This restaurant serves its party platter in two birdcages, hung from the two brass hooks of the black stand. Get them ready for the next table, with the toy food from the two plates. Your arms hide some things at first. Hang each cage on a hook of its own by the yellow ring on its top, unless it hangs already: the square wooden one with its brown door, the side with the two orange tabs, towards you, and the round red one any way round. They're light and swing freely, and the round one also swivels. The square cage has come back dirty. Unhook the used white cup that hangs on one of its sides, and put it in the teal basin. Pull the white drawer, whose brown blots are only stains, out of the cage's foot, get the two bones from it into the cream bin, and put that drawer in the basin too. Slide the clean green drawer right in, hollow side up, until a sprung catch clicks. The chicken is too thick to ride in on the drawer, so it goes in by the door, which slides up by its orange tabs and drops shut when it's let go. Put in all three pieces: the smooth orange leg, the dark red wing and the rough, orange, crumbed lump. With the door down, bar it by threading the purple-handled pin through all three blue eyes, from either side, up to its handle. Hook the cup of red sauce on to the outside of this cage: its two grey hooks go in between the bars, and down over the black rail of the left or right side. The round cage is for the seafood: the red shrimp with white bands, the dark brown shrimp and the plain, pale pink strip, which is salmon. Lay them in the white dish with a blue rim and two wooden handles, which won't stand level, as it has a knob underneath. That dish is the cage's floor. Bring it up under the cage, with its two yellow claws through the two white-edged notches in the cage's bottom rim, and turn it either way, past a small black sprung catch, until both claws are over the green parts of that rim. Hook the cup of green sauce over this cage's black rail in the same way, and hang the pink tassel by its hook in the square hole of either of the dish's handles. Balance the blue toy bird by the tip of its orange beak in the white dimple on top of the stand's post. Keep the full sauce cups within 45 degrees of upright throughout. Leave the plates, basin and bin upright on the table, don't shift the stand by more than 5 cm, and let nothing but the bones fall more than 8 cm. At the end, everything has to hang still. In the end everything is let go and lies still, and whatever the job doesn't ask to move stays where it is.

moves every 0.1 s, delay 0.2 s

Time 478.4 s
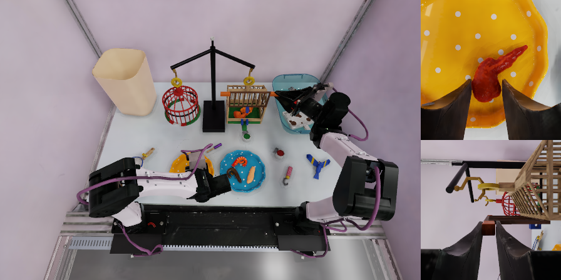C559 R555639382438498578500600502014 L481703327484567573598501521034

L538463536520509489490
L540462537522509490490
L532467530519507491490
L533468529519506493490
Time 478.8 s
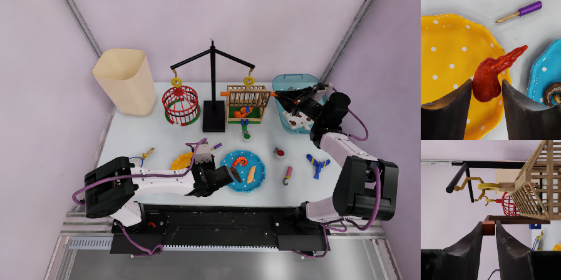C559 R555639382438498578500600502014 L487697335493558581599495512034

L534471530520506495490
L539470533522507497490
L542469534523507497490
L543463534524507498490
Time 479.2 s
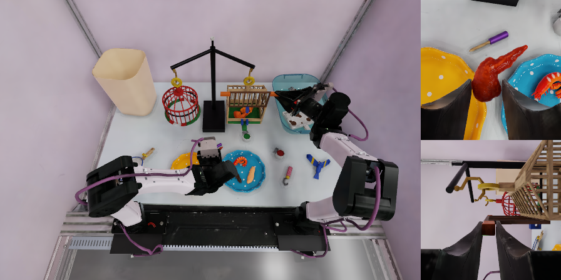C559 R555639382438498578500600502014 L495691343501544590599490504034

L545457534524507498490
L538458527520505496490
L540451527520505494490
L541448527521505494490
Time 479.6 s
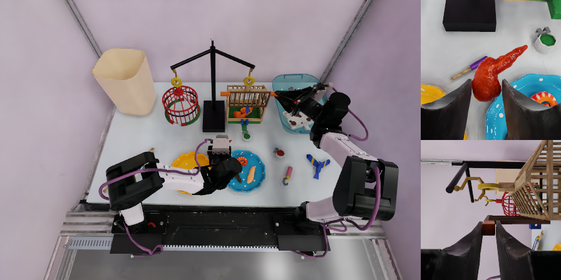C559 R555639382438498578500600502014 L505689352507527596600498494034

L538452525519505494490
L538457526519505495490
L536461523518505495490
L537462522517505494490
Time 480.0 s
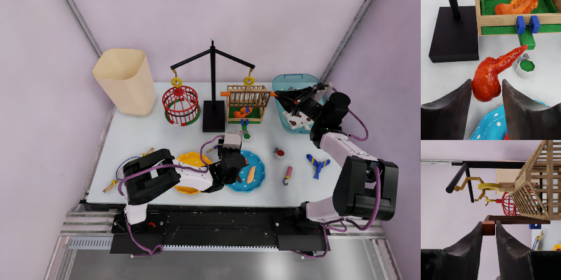C559 R555639382438498578500600502014 L514682359510512599599502490034

L530466516514505493490
L527468513512505493490
L524470512511506492490
L526473512510506492490
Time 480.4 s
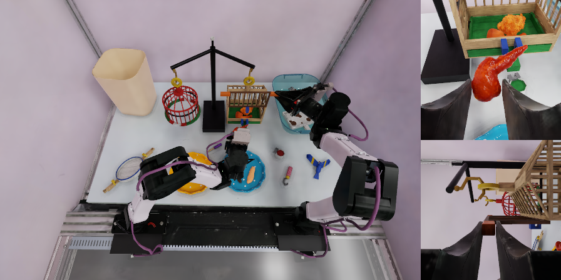C559 R555639382438498578500600502014 L520679364510502599599506490034

L524476510509506493490
L523477508508506493490
L521477506508507493490
L520478506508507493490
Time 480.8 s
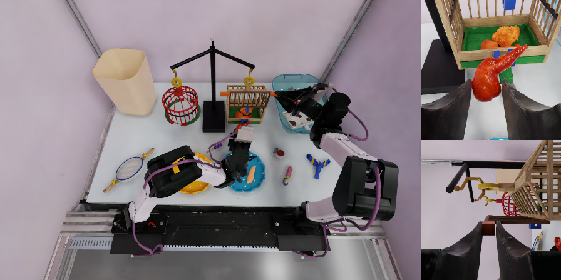C559 R555639382438498578500600502014 L524677367510497599599506490034

L520480507507507493490
L521481507507506493490
L519480505506506493490
L517480503506506493490
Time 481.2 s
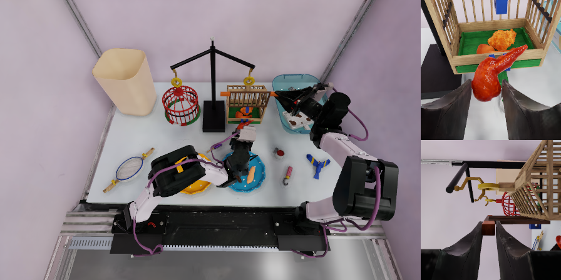C559 R555639382438498578500600502014 L526677369511494599599507489034

L515480502505506493490
L515479502505506492490
L515480502505506492490
L515480502505506493490
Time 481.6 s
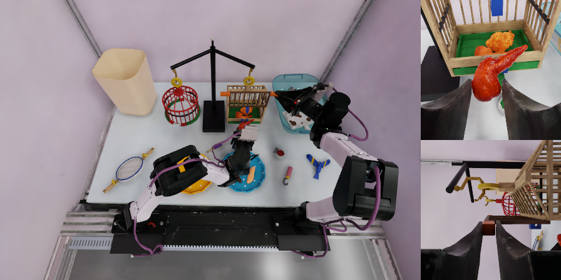C559 R555639382438498578500600502014 L526677369511493599599507490034

L513483501505506493490
L508488501503504496490
L504495500502503498490
hold
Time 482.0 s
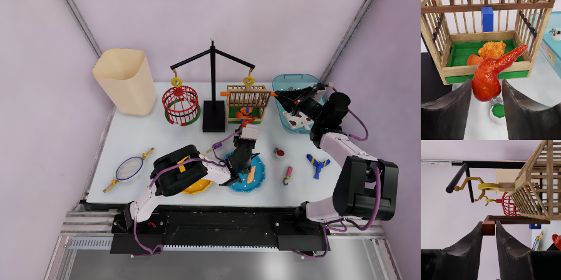C559 R555639382438498578500600502014 L530673370514489598599502486034

hold
hold
L499502500
L499502500
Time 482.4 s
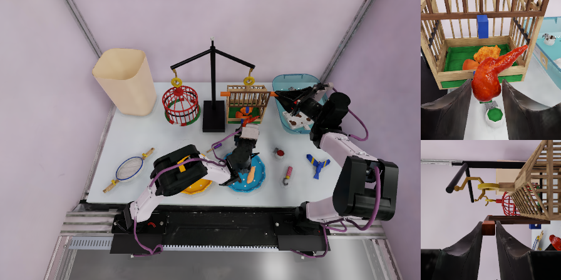C559 R555639382438498578500600502014 L531672370516487598599500484034

L499502500
L499502500
L499502500
L499502500
L499502500
L500502505
L501502511
L503501521
L505500528
L507498529
L509497528
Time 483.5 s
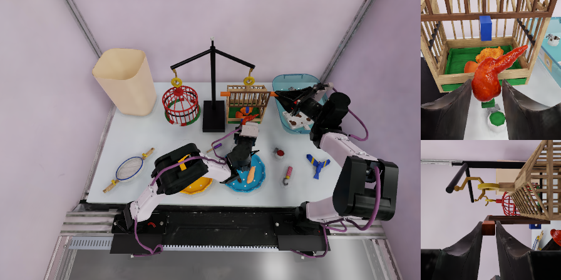C559 R555639382438498578500600502014 L530672374515487598599501485034

L510498524
L511499522499503500490
L510502520499503500490
L509504519
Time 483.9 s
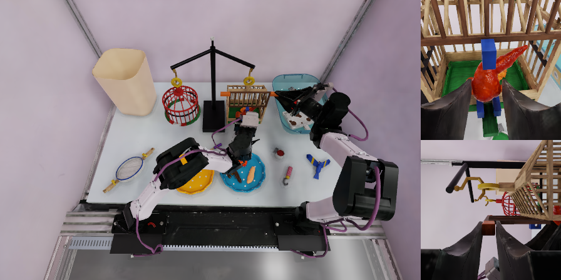C559 R555639382438498578500600502014 L531671383513487598599502487034

L509505517
L508505515
L507504510499502498490
L507503508499502498490
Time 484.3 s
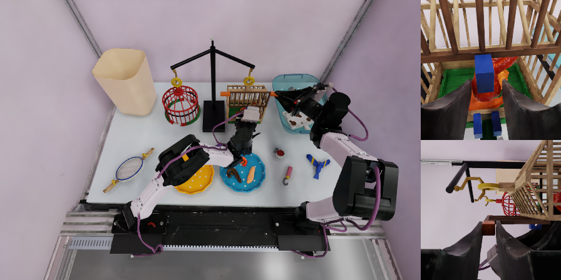C559 R555639382438498578500600502014 L532672389514487598599503486034

L506502507499502498490
L506501508500502497490
L505500507500502497490
L505501507500502497490
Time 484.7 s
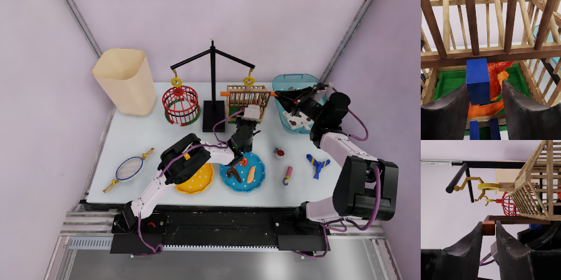C559 R555639382438498578500600502014 L533674392514488598599504486034

L505500507500502497490
L505498505500502497490
L504498503
L504497501
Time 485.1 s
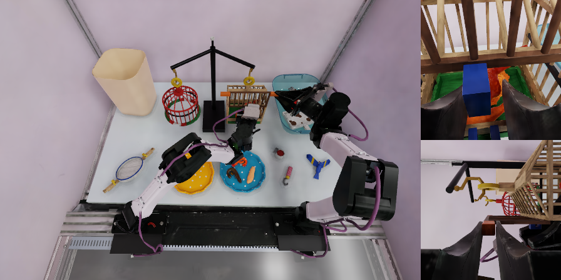C559 R555639382438498578500600502014 L533675394515488598599503486034

L504497500
L504497500
L504497500
L504497500
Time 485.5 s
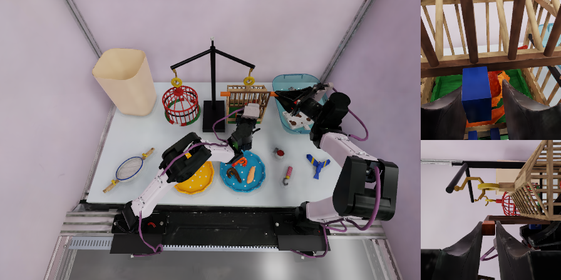C559 R555639382438498578500600502014 L533675395515488598599503485034

L503498500
hold
hold
hold
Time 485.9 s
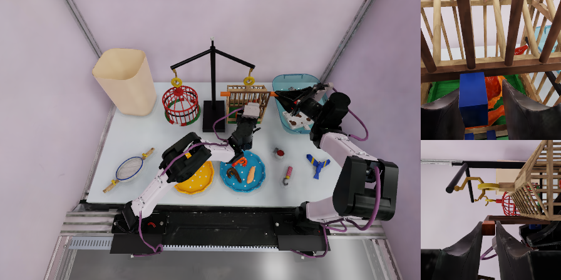C559 R555639382438498578500600502014 L534674395516487598599501484034

hold
L500500500500500501514
L500500500500500501513
L500500500500500501512
hold
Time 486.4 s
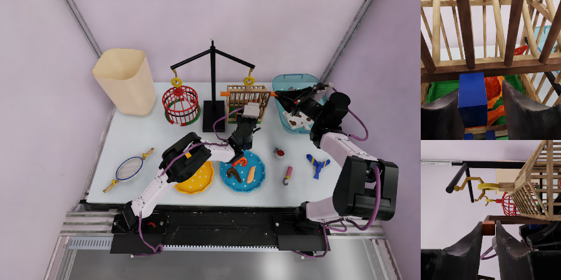C559 R555639382438498578500600502014 L534674395516487598599501484039

hold
hold
hold
hold
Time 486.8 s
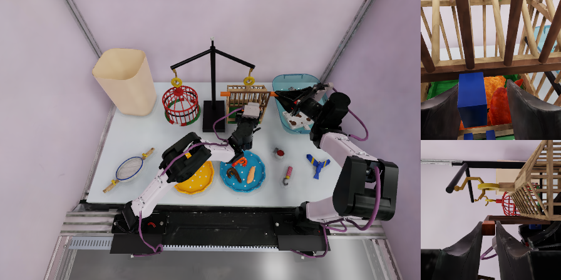C559 R555639382438498578500600502014 L534674395516488598599501484045

hold
L500493495501499499500
L499487491502499497500
L497486483502499497500
L492485478502497497500
L491487464501499498500
L492482454501500497500
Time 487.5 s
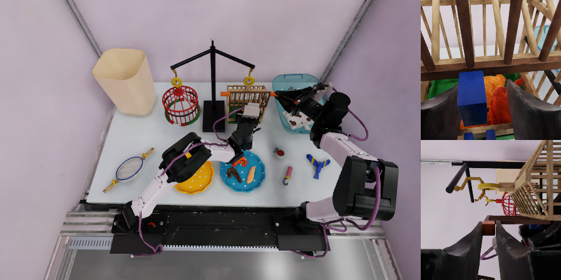C559 R555639382438498578500600502014 L534675394516488598599501484045

L493480462501500497500
L493482462499502498500
L490484463497505500500
L481489465493508503500
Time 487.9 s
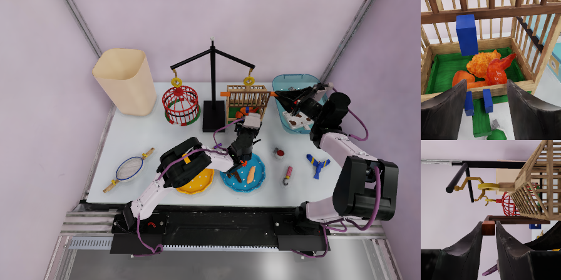C559 R555639382438498578500600502014 L535677383519490598598504481045

L478489469490512504500
L478493476487515506483
L477500481485517508483
L475511485483518510487
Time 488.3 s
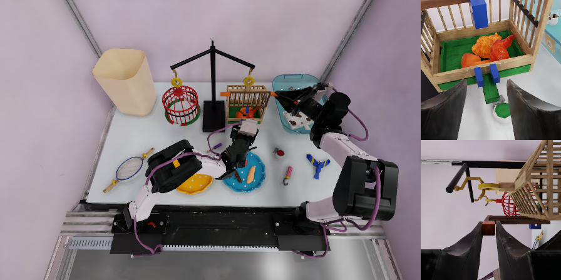C559 R555639382438498578500600502014 L529677374527499596596509473043

L472520488482518512500
L472527487481518513500
L474528484481519514500
L475528482481519514500
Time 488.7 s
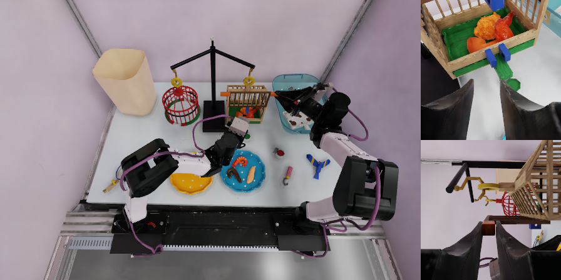C559 R555639382438498578500600502014 L522679371541516590589514457029

L474526481481519514500
L474526481481519515500
L473526481481519516500
L473524481482519516500
